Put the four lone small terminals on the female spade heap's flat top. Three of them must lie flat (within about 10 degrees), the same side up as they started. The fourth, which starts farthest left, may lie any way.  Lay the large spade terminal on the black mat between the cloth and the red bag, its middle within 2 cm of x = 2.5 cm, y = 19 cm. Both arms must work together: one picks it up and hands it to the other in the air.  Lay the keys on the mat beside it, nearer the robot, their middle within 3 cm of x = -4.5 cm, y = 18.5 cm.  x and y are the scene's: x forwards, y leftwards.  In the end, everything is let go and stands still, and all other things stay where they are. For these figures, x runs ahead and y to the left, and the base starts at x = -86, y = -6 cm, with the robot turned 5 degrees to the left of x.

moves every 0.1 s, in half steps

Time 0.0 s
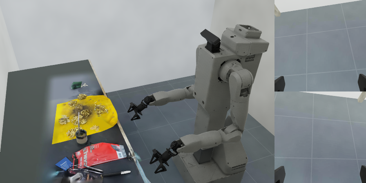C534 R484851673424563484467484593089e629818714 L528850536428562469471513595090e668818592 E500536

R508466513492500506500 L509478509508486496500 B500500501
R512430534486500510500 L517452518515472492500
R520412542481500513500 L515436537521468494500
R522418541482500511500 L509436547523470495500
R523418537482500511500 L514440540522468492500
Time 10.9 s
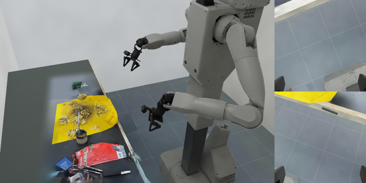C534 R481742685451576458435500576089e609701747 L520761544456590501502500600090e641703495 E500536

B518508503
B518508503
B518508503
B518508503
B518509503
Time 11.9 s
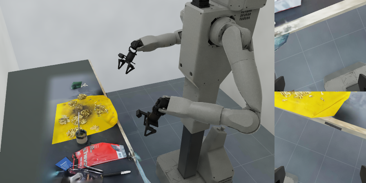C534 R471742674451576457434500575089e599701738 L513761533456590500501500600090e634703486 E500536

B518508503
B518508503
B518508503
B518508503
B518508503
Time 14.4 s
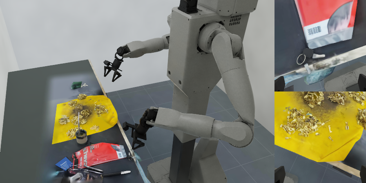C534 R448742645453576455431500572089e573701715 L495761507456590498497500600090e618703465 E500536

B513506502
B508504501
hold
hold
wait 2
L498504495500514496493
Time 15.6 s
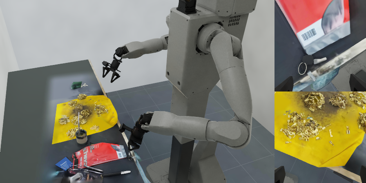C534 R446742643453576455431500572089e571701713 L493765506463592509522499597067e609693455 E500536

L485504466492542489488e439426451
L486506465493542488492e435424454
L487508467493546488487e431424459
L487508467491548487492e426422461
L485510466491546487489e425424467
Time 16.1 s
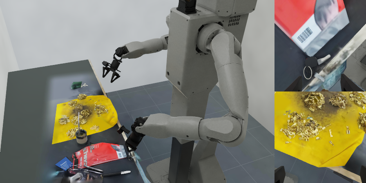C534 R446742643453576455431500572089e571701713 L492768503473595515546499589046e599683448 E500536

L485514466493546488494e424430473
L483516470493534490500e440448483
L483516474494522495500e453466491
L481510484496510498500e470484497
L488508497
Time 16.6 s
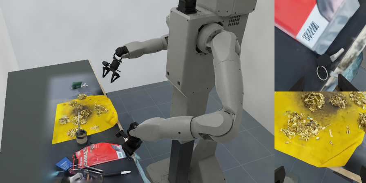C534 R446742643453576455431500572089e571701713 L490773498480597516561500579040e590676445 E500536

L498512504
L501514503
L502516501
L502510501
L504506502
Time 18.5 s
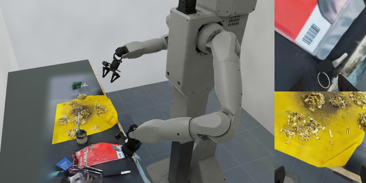C534 R446742643453576455431500572089e571701713 L490776498480597516561499579040e589677446 E500536

L508524506499500502500
L509520504
L505508503
L500506500
L496508498
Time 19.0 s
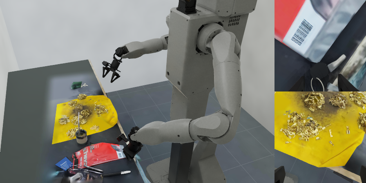C534 R446742643453576455431500572089e571701713 L491781499480597516561500579040e589680447 E500536

L498508499
L502510501
L504514497
L505514498
L508512497
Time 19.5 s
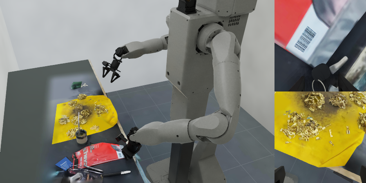C534 R446741643453576455431500572089e571701713 L489781500478596517561500579040e588680448 E500536

L511512496
L511512494
L511512494
L511512494
L512512497
L511512496
L511512494
L511512494
L511512494
L511512496
L511512496
L511510494
L511506494
L511504494
L511502496
L510502498499498497493
L510502498499498497493
L510502498499500497487
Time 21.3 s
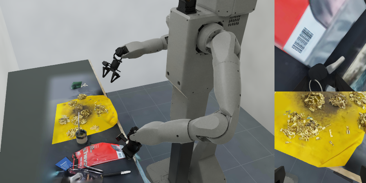C534 R446741643453576455431500572089e571701713 L490781501479596517561499579032e588680448 E500536

L507502494498500499492
L507502494498500499495
L507504494
L507502494
L506502496
L506502496498500499489
L506502496498500499489
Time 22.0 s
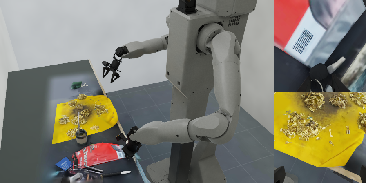C534 R446741643453576455431500572089e571701713 L489781501478596517561500579024e588680448 E500536

L506502496499498497490
L508506497499498497494
L508504497
L508504497
L508504497
L508504497499500497489
L508504497
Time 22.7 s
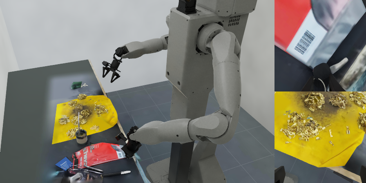C534 R446741643453576455431500572089e571701713 L489781501478596517561500579012e588680448 E500536

L510506498499500497491
L505502498
L504502497
L505502498
L505502498
L505502498
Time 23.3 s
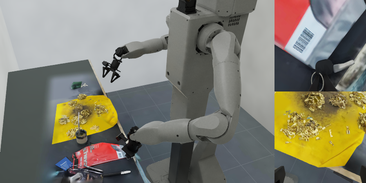C534 R446741643453576455431500572089e571701713 L490781500478596517561500579006e588680448 E500536

L505494498501500498494
L505488498501500498494
L495464497
L479440501
L473446505
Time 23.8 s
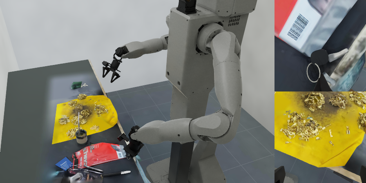C534 R446741643453576455431500572089e571701713 L493779499482597515561499579000e589679447 E500536

L471460506502500505500
L480476504
L486482507
L486482507
L486482507
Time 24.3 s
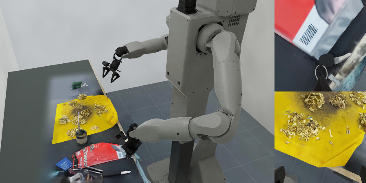C534 R446741643453576455431500572089e571701713 L490776499480597515561500579000e589678446 E500536

L489486506
L493490506
L495492502
L496492500
L497494501
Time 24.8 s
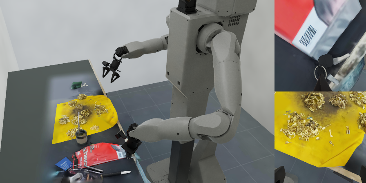C534 R446741643453576455431500572089e571701713 L490775499480597515561500579000e588677446 E500536

L497496501
hold
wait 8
L502478501500506500514
L502460505497514501506
L496462503495526502506
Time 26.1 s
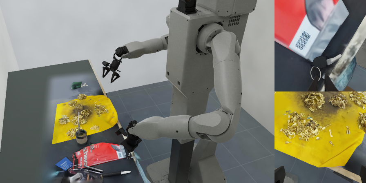C534 R446741643453576455431500572089e571701713 L490771502481597517567499574006e587675445 E500536

L495480496493534501500
L494492493492538503506
L489488495492538503506e487490500
L488486501494538504508e491500505
L493496506495536502506
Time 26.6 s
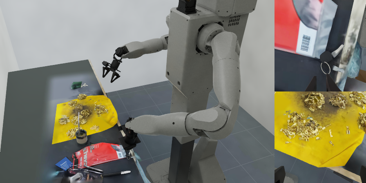C534 R446741643453576455431500572089e571701713 L489769500485598516587505548013e583670444 E500536

L510506507495538497507
L498496504493540501505e491502505
L487486500494538504507e497510507
L492494503494536504506
L516510508495538496508
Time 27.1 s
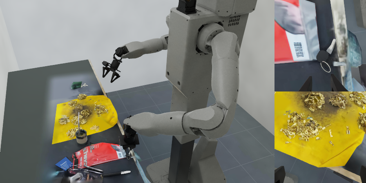C534 R446741643453576455431500572089e571701713 L490769501491598515599506515024e580670445 E500536

L506502505494540499505e497510507
L490490502492538503507e500518509
L491494505494536504505
L515510509495540496507
L506504505494540499505e500516509
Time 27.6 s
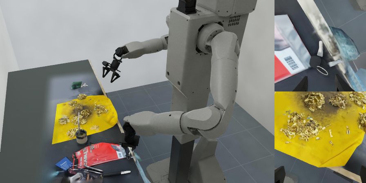C534 R446741643453576455431500572089e571701713 L491770502497599511598506479034e579671446 E500536

L493494501493538501508e506524511
L496498505495536502506
L515512509495538496508
L508504506495540497505e500516509
L496494503493540501507e504522511
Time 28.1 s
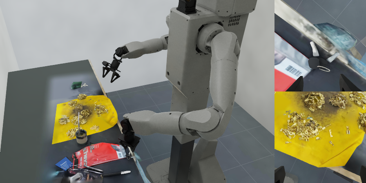C534 R446741643453576455431500572089e571701713 L490769502499600506584505446045e578675448 E500536

L497500505495536502505
L512510508495538497508
L505504504494540499506
L495496502493540501507e500514509
L492492503495538502505e506520511
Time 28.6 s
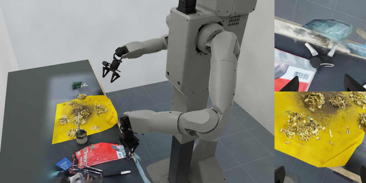C534 R446741643453576455431500572089e571701713 L489769502499600501561501420056e577677449 E500536

L502510510498522499500
L515530509499508497500
L510526507
L502516501e508520511
L501514503e507522512
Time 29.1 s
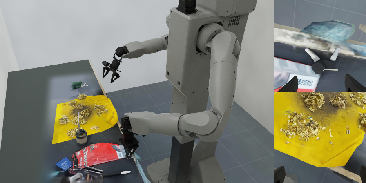C534 R446741643453576455431500572089e571701713 L490773503499600500555500417057e578680451 E500536

L505518504
L510522507501504498500
L505512504
L502504501
hold
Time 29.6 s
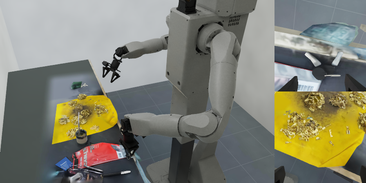C534 R446741643453576455431500572089e571701713 L490776504499600501555501416057e579683452 E500536

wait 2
L501514498
L502524496
L509528495
L510524498
L505518498499500497500
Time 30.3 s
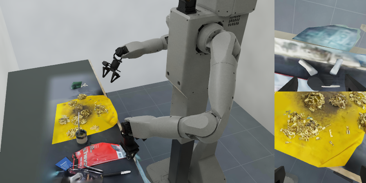C534 R446741643453576455431500572089e571701713 L491781503499600500555501416057e579685453 E500536

L503514499e504516511
L502512501e506516511
L507514503
L506514501
L502514501
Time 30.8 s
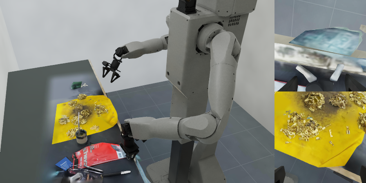C534 R446741643453576455431500572089e571701713 L491783503500600500554500416058e579687455 E500536

L500512500
L501512498
L503512499
L501510498
L501510498
L504512497
L503512499
L501510498
L504510497
L504512497
L504512497
L504512497
L504512497
L503510499
L503508499
L504506497
L504504497
L504502497
L503502499500500500487
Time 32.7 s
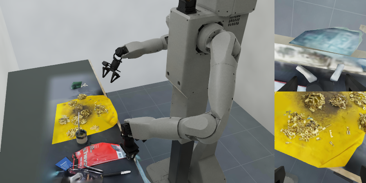C534 R446741643453576455431500572089e570701713 L491783503500600500554500416055e579687455 E500536

L502502501500500500487
L502502501500500500477
L503502499502498501483
L503502499502498501485
L502502501502500501485
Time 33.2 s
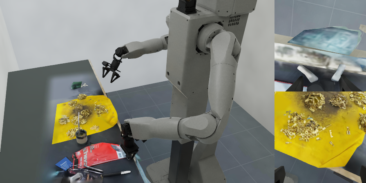C534 R446741643453576455431500572089e570701713 L491783502500600500554500416044e579687455 E500536

L501500503502500501485
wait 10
L502494501
L502486501
L492464503
L482442505
L483454499
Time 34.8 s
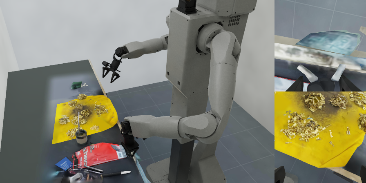C534 R446741643453576455431500572089e570701713 L491779505501600501553500415044e579686454 E500536

L486472493
L496490494
L503494495
L503494495
L503494495
L500496496
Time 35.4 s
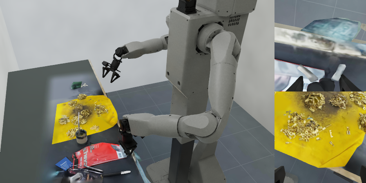C534 R446741643453576455431500572089e570701713 L489776503500600501554501416044e578685454 E500536

L499496497
L500496500
L500496500
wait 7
L486486524498490499490
L471474548498482499490
L460468570502480501490
L467476560505490504490
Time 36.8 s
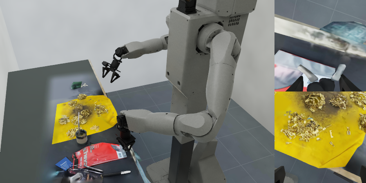C534 R446741643453576455430500572089e570701713 L485773510501600499563499423044e574687457 E500536

L471488552501488503490
L468494553500478500490
L465494561500474500490
L461494579504478502490
L462496580504478502490
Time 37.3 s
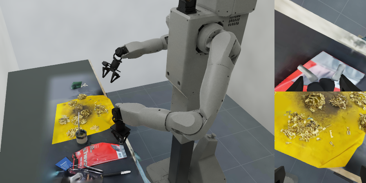C534 R446741643453576455431500572089e570701713 L477771523500600499577499436044e565691465 E500536

L460500574502476501490
L461500572501480498490
L460498576503484499490
L459496578502486501490
L473496552502492501490
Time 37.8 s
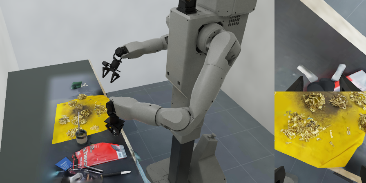C534 R446741643453576455431500572089e570701713 L468771539501600499586499450044e555697477 E500536

L482514538502496501490
L484530525500494500490
L487536523500494500490
L494520517
L497514516
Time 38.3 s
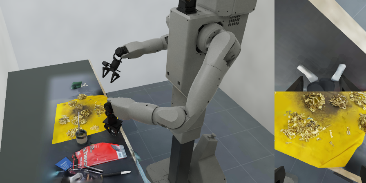C534 R446741643453576455431500572089e570701713 L465777543501600500588499453044e552699483 E500536

L497518507
L498522504
L501520503
L502512505
L499508506
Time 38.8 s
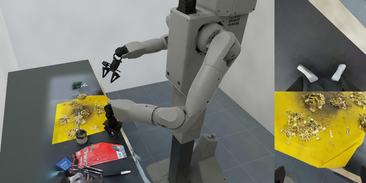C534 R446741643453576455431500572089e570701713 L464781543500600500589500454044e552701485 E500536

L499508506
L499512506
L501514507
L499508506
L499504506
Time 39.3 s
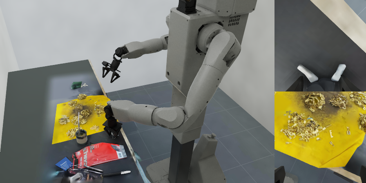C534 R446741643453576455431500572089e570701713 L464783543500600500589500454044e552701486 E500536

L503504504
L503504504
L503504504
L503504504
L503504504
L501502503
L503502504
L503502504
L501502503500500500515
L501502503500500500515
L503502504500500500512
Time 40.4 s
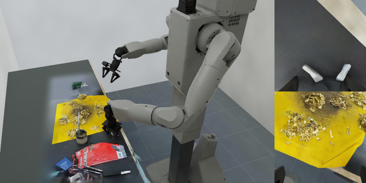C534 R446741643453576455431500572089e570701713 L463783544498600500588502453057e552701486 E500536

L510504498
L508502502
L507500503
L508502502
L508502502
L506500501
L505500503
L507500503
L506500501
L506500501
L505500503
L505500503
L505500503
L506500501
L506500501
L505500503
L504500502
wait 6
R496504500504490497500 L504470500
R492510498507482494500 L503440499
R492504498506484496500 L489444495
R488506501507484499500e454456536 L471438482507494508500
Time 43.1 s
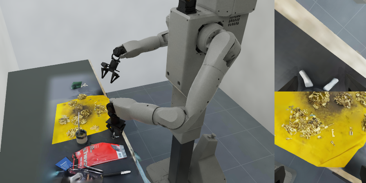C534 R445743642459578453424499565089e563696718 L469780547505600501588497452057e553701484 E500536

R491512496506480496500e444448540 L466428473515490509500
R493516497510474494500 L470432466525486507500
R487510500509474495500 L475446464530484507500
R485510499508476497500 L479456464532482506500
R482510500510476498500 L485460462533482505500
